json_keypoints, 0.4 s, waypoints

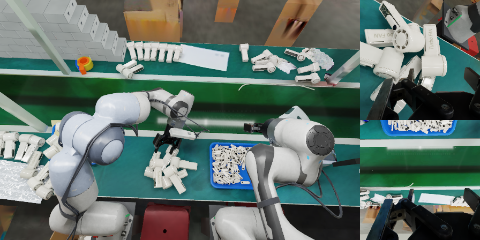R 355 -339 405, 50 2 -86, -2 100 1, 88. L 310 61 124, -69 34 -64, -12 82 56, 88. Camera 11 -21 1114, 45 0 -89, 3 -100 2
{"right": {"points": [294.0, -342.1, 508.7, 355.8, -393.5, 404.5, 353.3, -285.5, 405.8]}, "left": {"points": [393.2, 20.2, 200.8, 303.6, 104.8, 154.6, 316.8, 16.6, 93.7]}}

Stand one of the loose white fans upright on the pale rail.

{"left": {"points": [353.5, 50.2, 154.2, 264.0, 133.4, 105.3, 278.1, 44.0, 46.5]}}
